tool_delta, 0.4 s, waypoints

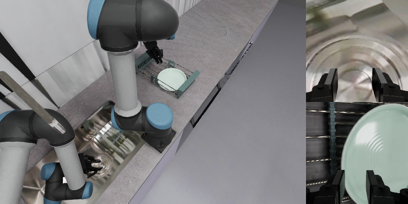R 34 723 809, 41 89 -22, 67 -45 -59, 22. L -337 1059 255, 64 72 28, 40 0 -92, 33. Camera 1077, 0 83 56, 100 0 0

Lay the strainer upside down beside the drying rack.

R500500500500500500501 L505479423502486496467
